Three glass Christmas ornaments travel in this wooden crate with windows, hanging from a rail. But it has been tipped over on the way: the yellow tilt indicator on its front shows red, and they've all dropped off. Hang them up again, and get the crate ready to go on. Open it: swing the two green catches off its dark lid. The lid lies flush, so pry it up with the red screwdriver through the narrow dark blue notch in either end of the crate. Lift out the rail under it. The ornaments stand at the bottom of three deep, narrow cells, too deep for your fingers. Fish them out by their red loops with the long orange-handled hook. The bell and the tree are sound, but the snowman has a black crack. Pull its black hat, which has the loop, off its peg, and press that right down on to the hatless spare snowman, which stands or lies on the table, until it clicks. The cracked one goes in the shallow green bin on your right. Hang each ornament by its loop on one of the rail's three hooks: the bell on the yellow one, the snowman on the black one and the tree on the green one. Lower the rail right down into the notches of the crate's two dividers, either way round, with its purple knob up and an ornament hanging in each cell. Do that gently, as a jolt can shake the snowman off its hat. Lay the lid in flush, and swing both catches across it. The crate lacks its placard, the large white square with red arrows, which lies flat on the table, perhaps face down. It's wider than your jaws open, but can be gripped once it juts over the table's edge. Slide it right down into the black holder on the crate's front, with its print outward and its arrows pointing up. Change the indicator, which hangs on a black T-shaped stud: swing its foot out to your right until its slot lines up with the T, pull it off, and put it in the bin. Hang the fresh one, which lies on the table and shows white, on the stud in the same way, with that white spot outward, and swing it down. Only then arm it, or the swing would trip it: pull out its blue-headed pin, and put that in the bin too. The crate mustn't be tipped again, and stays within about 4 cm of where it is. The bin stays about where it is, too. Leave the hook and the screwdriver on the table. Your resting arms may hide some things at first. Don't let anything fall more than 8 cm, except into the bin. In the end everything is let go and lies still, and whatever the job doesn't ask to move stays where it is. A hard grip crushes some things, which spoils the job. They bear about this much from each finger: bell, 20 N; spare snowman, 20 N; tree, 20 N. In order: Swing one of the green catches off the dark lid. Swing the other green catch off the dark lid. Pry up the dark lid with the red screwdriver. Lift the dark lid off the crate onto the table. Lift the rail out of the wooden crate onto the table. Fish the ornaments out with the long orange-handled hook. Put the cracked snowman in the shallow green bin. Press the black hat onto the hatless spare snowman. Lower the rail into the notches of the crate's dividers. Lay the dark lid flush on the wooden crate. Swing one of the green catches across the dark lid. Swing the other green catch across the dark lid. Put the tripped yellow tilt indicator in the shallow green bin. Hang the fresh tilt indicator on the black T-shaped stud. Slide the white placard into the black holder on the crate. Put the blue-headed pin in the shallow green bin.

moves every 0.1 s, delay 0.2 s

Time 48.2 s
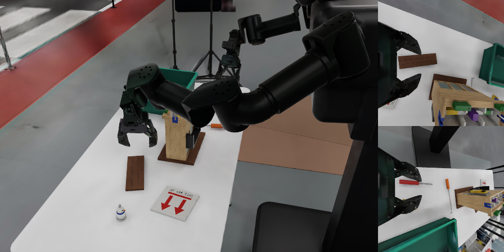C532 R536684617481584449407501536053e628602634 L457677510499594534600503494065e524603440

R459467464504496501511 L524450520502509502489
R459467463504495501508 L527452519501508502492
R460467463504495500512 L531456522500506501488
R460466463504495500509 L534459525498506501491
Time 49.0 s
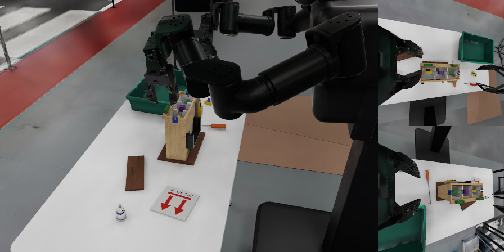C532 R508661590490591459403501526076e599609628 L481646528504595532598503479041e520592442

R492493493 L523503529495501499493
R497497497e497491504 L514503519496501500500
Re501492505 L505502508
R500500504 L503500503
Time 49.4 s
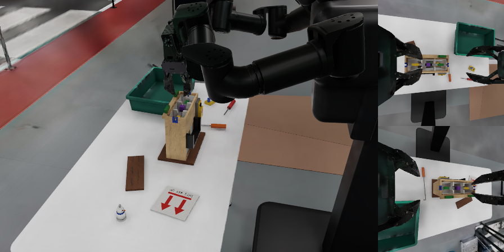C532 R503658585490591460403500524079e591608625 L491647540505597525597501477032e517590454

R501500502
R501500501
hold
hold
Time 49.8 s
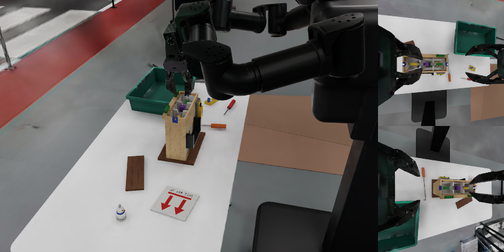C532 R503657586490591461403500524079e591606626 L491647540505597524597501477031e517590456

L501505502
L501511504
L503519507
L503522508
L504520507
L503512504
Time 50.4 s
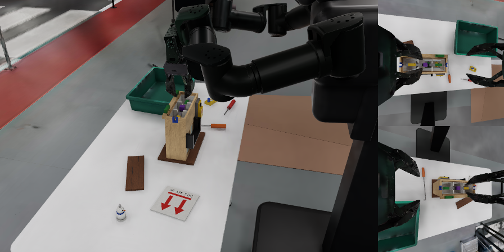C532 R503657586490591461403500524079e591606626 L491653543505597524597501477031e518592458

L502510502
L501511502
L501512501
L501507501
